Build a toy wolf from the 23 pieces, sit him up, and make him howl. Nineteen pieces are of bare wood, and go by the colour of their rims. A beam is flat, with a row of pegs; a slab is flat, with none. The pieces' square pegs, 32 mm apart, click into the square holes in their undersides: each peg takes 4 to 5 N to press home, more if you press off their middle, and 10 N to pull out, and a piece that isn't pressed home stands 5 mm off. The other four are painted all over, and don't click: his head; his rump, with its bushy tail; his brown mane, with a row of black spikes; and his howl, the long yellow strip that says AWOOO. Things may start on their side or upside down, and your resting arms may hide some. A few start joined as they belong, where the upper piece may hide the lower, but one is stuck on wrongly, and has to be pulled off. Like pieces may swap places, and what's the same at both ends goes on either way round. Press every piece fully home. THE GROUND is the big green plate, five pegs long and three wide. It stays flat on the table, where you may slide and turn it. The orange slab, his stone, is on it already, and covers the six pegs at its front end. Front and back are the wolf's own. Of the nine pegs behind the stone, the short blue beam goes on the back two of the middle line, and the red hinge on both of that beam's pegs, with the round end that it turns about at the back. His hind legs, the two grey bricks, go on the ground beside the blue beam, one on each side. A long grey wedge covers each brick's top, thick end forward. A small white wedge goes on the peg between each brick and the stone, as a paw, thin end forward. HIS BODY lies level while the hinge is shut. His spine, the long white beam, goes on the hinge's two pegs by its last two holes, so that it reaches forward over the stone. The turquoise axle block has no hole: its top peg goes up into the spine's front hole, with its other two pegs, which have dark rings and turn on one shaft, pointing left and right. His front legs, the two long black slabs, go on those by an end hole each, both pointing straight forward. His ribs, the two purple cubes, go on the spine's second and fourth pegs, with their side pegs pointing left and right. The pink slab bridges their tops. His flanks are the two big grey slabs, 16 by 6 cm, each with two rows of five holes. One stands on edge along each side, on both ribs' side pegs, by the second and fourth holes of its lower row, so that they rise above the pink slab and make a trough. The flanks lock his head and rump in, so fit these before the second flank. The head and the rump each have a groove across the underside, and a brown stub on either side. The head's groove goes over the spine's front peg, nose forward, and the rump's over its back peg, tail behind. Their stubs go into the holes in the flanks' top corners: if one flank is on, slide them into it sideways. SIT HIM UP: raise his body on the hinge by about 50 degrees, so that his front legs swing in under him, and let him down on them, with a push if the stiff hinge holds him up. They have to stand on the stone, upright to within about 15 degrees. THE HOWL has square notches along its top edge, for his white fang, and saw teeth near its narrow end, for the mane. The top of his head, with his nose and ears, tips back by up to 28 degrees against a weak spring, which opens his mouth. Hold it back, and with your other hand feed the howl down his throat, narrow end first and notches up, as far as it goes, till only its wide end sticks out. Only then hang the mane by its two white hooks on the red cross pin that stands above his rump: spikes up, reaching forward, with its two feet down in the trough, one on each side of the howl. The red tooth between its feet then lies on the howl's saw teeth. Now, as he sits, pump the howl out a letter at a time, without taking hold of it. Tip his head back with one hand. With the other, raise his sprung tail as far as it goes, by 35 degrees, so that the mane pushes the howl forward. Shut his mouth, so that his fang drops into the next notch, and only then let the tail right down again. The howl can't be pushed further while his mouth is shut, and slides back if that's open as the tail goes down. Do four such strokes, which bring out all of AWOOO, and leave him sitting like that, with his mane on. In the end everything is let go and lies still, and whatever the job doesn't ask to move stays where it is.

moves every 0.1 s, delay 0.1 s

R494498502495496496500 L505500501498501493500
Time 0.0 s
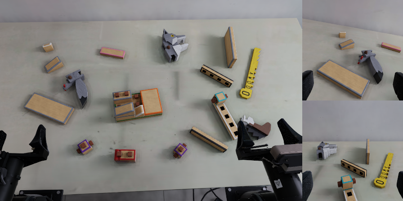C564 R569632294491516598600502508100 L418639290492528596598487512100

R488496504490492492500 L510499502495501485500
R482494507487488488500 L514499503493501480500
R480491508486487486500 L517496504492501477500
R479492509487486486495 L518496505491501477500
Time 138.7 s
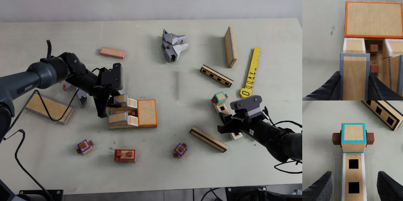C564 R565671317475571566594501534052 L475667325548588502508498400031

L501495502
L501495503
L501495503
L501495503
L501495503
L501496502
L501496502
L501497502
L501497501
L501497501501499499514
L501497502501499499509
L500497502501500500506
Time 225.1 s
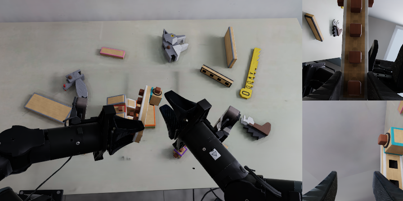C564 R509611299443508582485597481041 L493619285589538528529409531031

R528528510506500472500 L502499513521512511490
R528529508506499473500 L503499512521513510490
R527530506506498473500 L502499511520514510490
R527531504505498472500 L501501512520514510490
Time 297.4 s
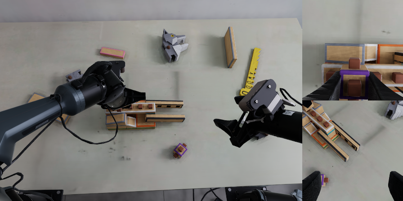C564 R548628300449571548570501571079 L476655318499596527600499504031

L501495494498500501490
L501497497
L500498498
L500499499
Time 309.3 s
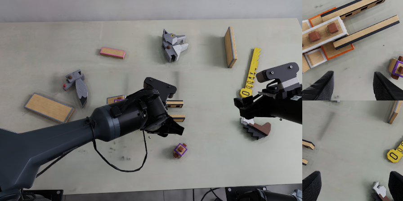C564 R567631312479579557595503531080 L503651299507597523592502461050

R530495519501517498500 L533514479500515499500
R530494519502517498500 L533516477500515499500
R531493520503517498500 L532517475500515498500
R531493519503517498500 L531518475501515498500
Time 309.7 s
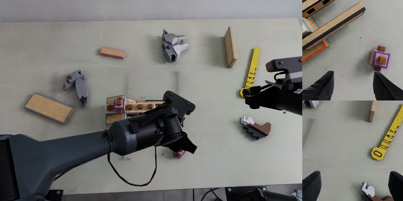C564 R575631318491579560599502512080 L514656290512597521583502444050

R532491520504517498500 L527525483501512498500
R531491519505517498500 L522530492501508498500
R528491518505515498500 L518531497500505498500
R523492515504512499500 L513526499500503499500
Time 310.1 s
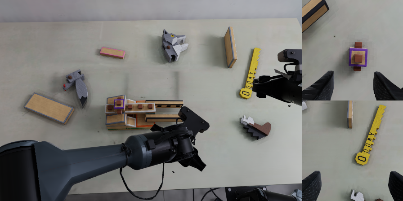C564 R582630322502578563600501497080 L521662285515597520576501435050

R521492514504510499500 L507517500
R519492513504509499500 L504510500
R518492512505508499500 L503505501
R517492511504507499500 L503504501
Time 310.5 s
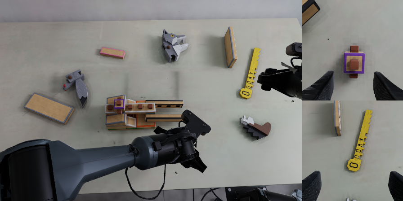C564 R587629325508576565599501486080 L523667285515597519575501434050

R515492510504507498500 L502504501
R514492510503506498500 L501503501
R514493510503506498500 L501503501
R513493510503505499500 L501503501
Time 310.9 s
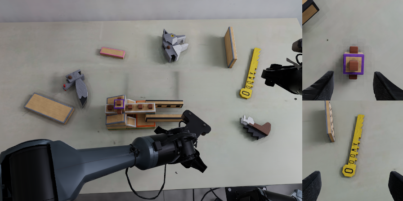C564 R590628328513574566598501479080 L523667285516597519575501434050

R511494508503504499500 L501503501
R508494506503503499500 L501503501
R507495505502502498500 L501503500
R507495504 L500502500
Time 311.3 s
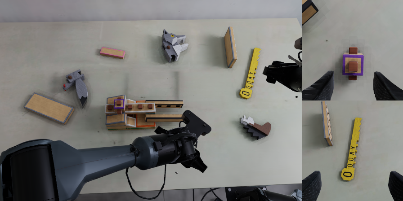C564 R591627329514573567597502477080 L523667285516597519575501434050

R506496504
R506496504
R505496504
R505496504
R505496504
R506496504
R506496504
R505496504
R505496504
R505496504
R505496504
R505496504
R505496504
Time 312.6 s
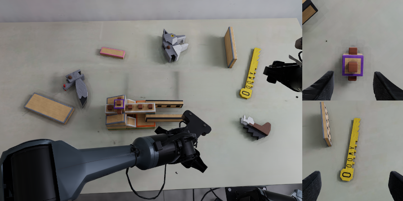C564 R592627329515573567597502477080 L524667285516597519575501434050

R505496504
R503497502
R503498501
R503499501
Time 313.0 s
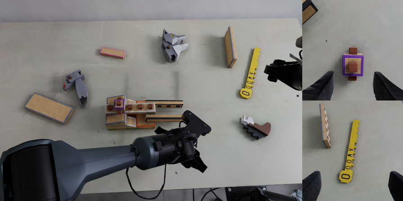C564 R592626329516572567597501476080 L524667285516597519575501434050

R503499501
R503499501
R503499501
R502499501
R502499501
R502499501 L501509503
R502499501 L502516505
R502499501 L502519505
R502499501 L501514504
R502499501 L501511504
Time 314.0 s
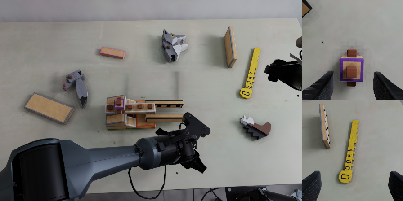C564 R593626329516572567597501476080 L524673285516597519574501433050

L501510505
L501510505
L501509505
L501508505
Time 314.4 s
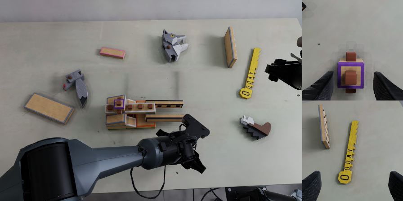C564 R593626330516572567597501476080 L525676285516597519574500433050

L501508505
L501507506
L500504505
L500501505
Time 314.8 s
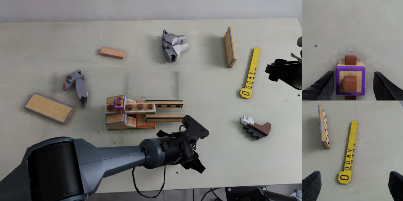C564 R593626330516572567597501476080 L525679286516597518574500433050

L500499504502500500460
L499499504502500500460
L499500504501500500465
L500500502500500500470
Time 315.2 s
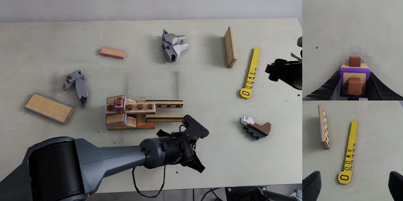C564 R593626330516572567597501476080 L525679286516597519574501433031

L500499502500500500470
L500499502500499499470
L500499503
L500499503
L500499503
L500500503
L500499502
L500499502
L500499503
L499500503
L499500502
L500499502
L500499503
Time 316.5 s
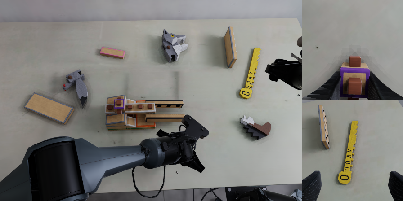C564 R593626330516572567597501476080 L525679286516597519574501433031

L500500502
L500500502
L500499502
L500499502
L500500502
L500500502
L500500502
L500500502
L500499502
L500499502
L500500502
L500500502
L500499502
L500499502
L499479502
L499458502
L494449513501493500490
L490447522500487500490
L484456529499482500490
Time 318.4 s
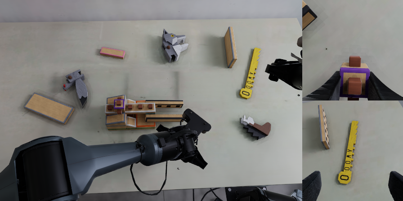C564 R593626330516572567597501476080 L525669289516597520576501435031

L480464531499479501490
L478469531499478501490
L477471530499478501490
L473471530500478500490
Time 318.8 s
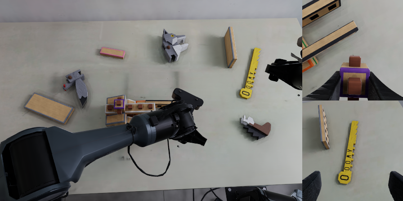C564 R593626330516572567597501476080 L519660299511597522589500455031

L470471529500478500490
L478477520501485500490
L476479518501486501490
L471479518501485501490
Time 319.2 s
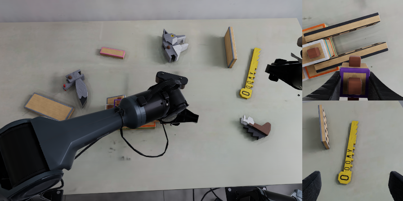C564 R593626330516572567597501476080 L511655308506597523597500475031

L474480516500487500490
L469481516501486500490
L467485513501487501490
L467487510500488501490
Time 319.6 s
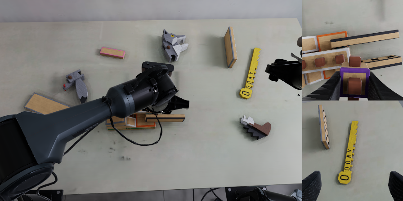C564 R593626330516572567597501476080 L504650314503597525599499489031

L472489508500490501490
L479496505500493501490
L486502502500495501490
L489505501500496501490
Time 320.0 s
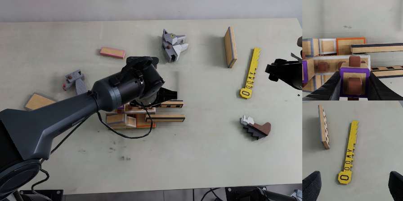C564 R593626330516572567597501476080 L496650316500597524600500499031

L493504502
L495502503
L495502503502498500490
L495502503
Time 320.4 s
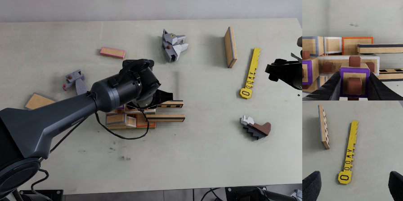C564 R593626330516572567597501476080 L494653316499597524600501502031

L495502504
L496500503
L497498502
L498497501
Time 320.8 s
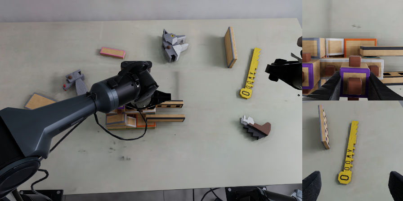C564 R593626330516572567597501476080 L493655317499597524600501503031

L498496501
L498496502
L498496501
L499496501
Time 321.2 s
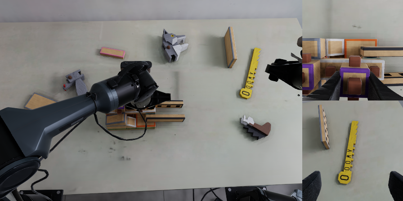C564 R593626330516572567597501476080 L492655317498597525600501503031

L499496501
L499496501
L499496501
L499496501
L499496500
L499497500
L499497500
L499498500
L500498500
L500497500
L500498500
L500498500
L500497500
L500497499
L500498500
L500498500
L500498500
L500497500
L500498500
L500500498500498501490
L500502497
L500503497
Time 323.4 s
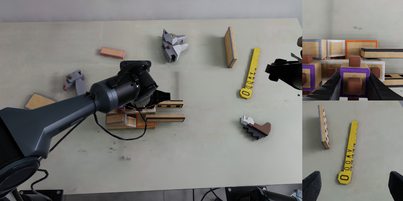C564 R593626330516572567597501476080 L492654318498597525600501504031

L500504497
L500505498
L499506499
L500507499
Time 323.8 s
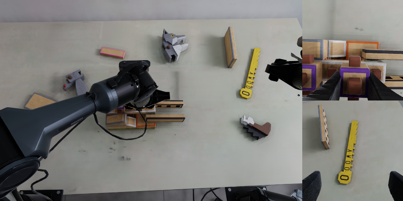C564 R593626330516572567597501476080 L492655318498597526600501506031

L500507498
L501508498
L501508498
L501507499
L501506499
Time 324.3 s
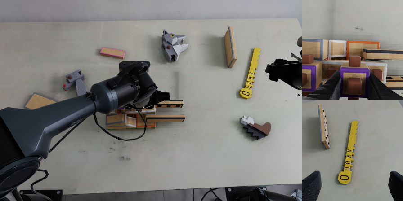C564 R593626330516572567597501476080 L492655318498597526600501506031

L500506499
L501506498
L501506498
L501506498
L500506498
L500507498
L500506499
L501505499
L501504499
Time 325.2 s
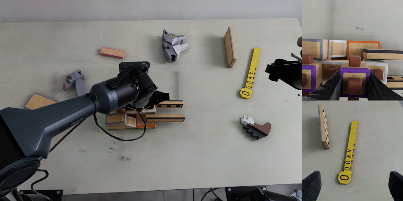C564 R593626330516572567597501476080 L492656318498597526600501506031

L501504499
L501504499
L501504499
L501504499
L501504499
L500503499
L500503499
L500503499
L500503499
L500503499
L500503499
L500502499
L500502499
L500498499
L500494499500500500490
L501492498
L503491495500500501490
L504492495
L503493496
L500495499
L497497502
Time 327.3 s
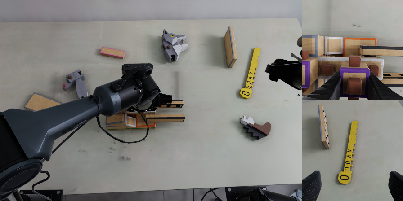C564 R593626330516572567597501476080 L493656316498597526600501505031

L497498502
L497499502
L497501501
L497502501
L498503500
L498505500
L497505500
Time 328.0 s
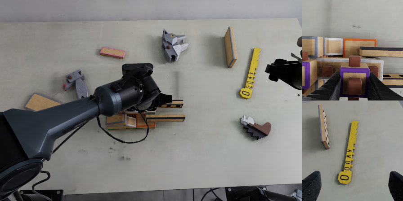C564 R593626330516572567597501476080 L493656317498596526600501505031

L497504499
L496504499
L496505499
L496505499
L497504498
L497505498
L496505498
L499500498
L501495498500500500490
L498495500
L495496501499499501490
L494496501
L494496501
L495497501498499501490
L495498501
L495498501
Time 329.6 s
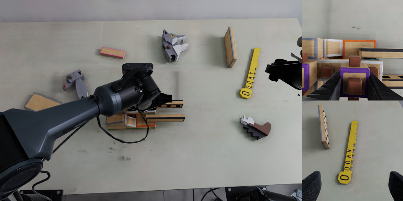C564 R593626330516572567597501476080 L493656317498596527600501505031

L495497500
L496497500
L496498500
L496497500
L496497500
L496497500
L496497500
L496497500
L497498499
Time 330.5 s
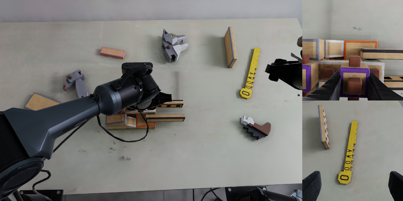C564 R593626330516572567597501476080 L493656318497596526600502505031

L498498500
L500497500
L500497500
L500497500
L500497500
L500497500
L500497500
L500498500
L500498500
L500498500
L500498500
L500498501
L500498500
L500498500
hold
L500499500
L500500500
L500501500
L500502500
L500503500
L501504500
L500504500
L500504500
L500504499
L500504499
L500504499
L500504500
L500504500
L500503499
L500503499
L500504499
L500503500
L500503500
L500504499
L500503499
L500503500
L500503500
L500503499
L500503499
L500503500
L500503499
L500503499
L500503499
L500503499
L500503500
L499503500
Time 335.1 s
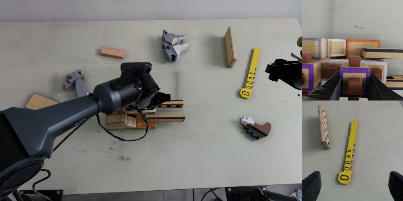C564 R593626330516572567597501476080 L492656317496597525600502505031

L499502500
L499502500
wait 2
L499504499
L499507499
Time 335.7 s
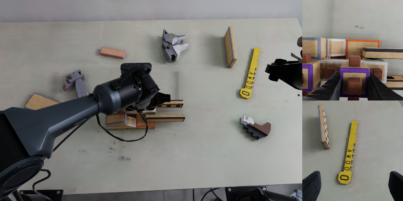C564 R593626330516572567597501476080 L492657317497597525600502505031

L499508499
L498509498499500501490
L497510497498500502490
L496511497498500503490
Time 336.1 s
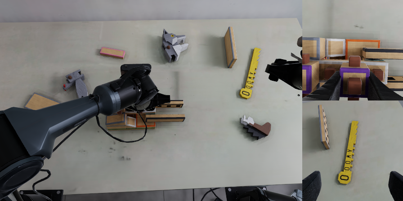C564 R593626330516572567597501476080 L492658317497597525600502505031

L495513496497500503490
L494515495497500504490
L494517494496500504490
L493518494496499505490
L492520493495499505490
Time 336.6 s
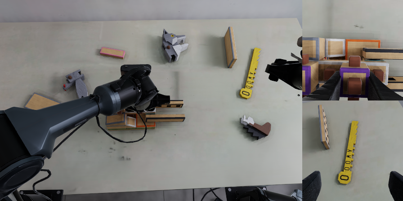C564 R593626330516572567597501476080 L492658317497597525600502505031

L492519493495500505490
L491521492495500506490
L490523491495500506490
L489525491494499507490
L488527490494499507490
L488529489493500507490
L487531489493500508490
L487532488493500508490
L486534487492499509490
L485536487492499509490
L484538486491499510490
L500500500500500500490
hold
L498506498
L497506498
L499501499
L500497501
L500497502
L500498501
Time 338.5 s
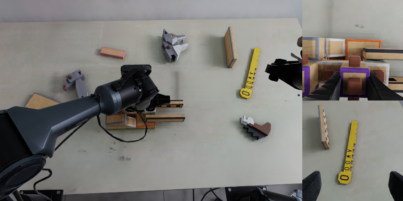C564 R593626330516572567597501476080 L492659317497597524600502506031

L500498501
L500498501
L500498501
L500498501
L500498501
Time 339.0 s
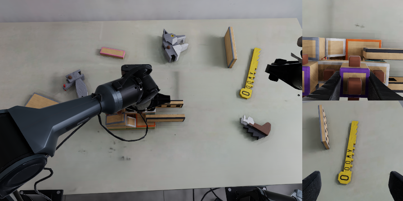C564 R593626330516572567597501476080 L492659317496597524600503506031

L500498501
hold
hold
L501499501500500500514
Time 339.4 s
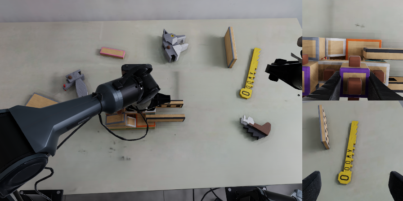C564 R593626330516572567597501476080 L492659317496597523600503506031

L501499500500500500509
L501499500500500500506
hold
hold
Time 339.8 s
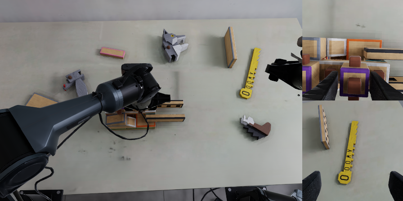C564 R593626330516572567597501476080 L492658317495597523600504506040

hold
L502494498
L503486495
L503480493
L502476493
L503481494
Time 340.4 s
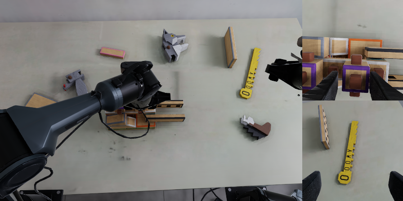C564 R593626330516572567597501476080 L492655317494597523600505507040

L503489496
L503494497
L503496497
L503496497
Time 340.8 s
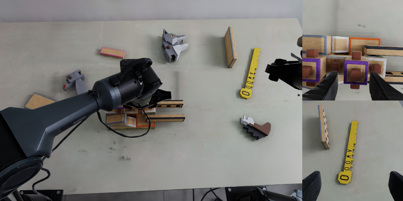C564 R593626330516572567597501476080 L492652316494597523600505507040

L503496497
L503496497
L503496497
L502497498
L501498499
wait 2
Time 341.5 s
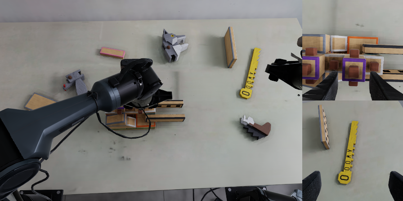C564 R593626330516572567597501476080 L492651316495597523600504506040

hold
L502488502505501495500
L504475504509501491500
L505479519509502491500
L506488534508503493500
L505497543506504496500
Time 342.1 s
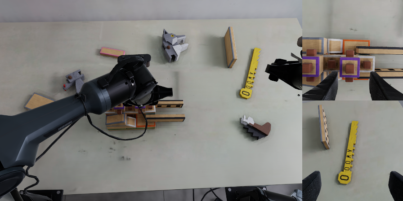C564 R593626330516572567597501476080 L494644319504595530600495504040

L503502549505504498500
L502507549504504499500
L501508547504504499500
L499509546504504499504
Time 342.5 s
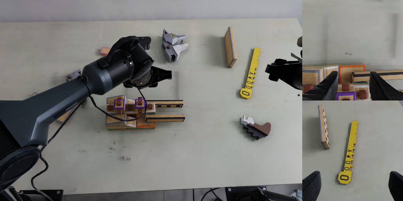C564 R593626330516572567597501476080 L494644332506594534600494500040

L497509547504504499500
L496509545504504499500
L493510545504504500500
L491511546504503500500
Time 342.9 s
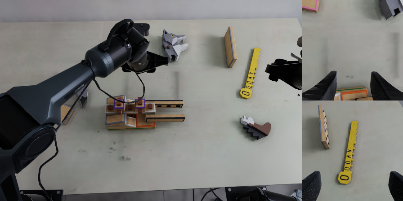C564 R593626330516572567597501476080 L492646347508593537600493495043

L490511545504503500500
L487512544504503500500
L485513544505503500500
L485512542505503500500
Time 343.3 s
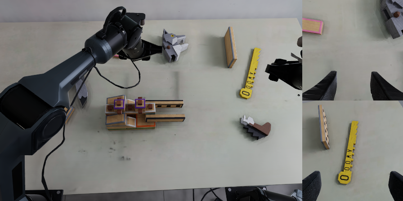C564 R593626330516572567597501476080 L489649359509592539599494491043

L483513542505503500500
L481514542505503501500
L480513540505503501500
L478514539505503501500
